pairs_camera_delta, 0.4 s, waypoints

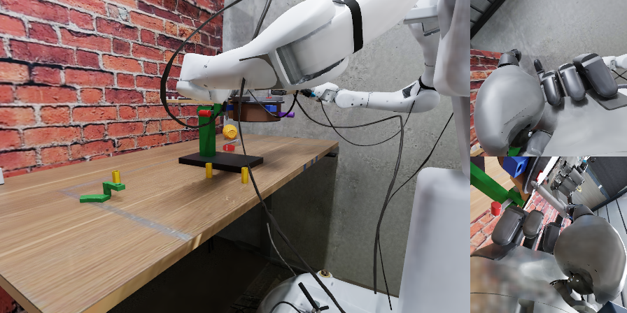R 126 -286 948, -51 34 -79, 86 13 -50, 10, tips -59 -152 225, -58 -170 224, -30 -140 134, -6 -137 139, 10 -146 127. L 3 -322 857, 17 -96 24, 62 29 73, 29, tips -60 151 218, -58 189 218, -28 153 120, -7 157 116, 12 161 110. Camera 242, 0 -98 -22

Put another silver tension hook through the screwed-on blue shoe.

R: position x=+0 y=+4 z=+1 grip=-10 index index_x=+0 index_y=+0 index_z=+0 middle middle_x=+0 middle_y=+0 middle_z=+0 | L: position x=+0 y=+0 z=+0 grip=+2 thumb thumb_x=+0 thumb_y=+0 thumb_z=+0 index index_x=+0 index_y=+0 index_z=+0 middle middle_x=+0 middle_y=+0 middle_z=+0 ring ring_x=+0 ring_y=+0 ring_z=+0
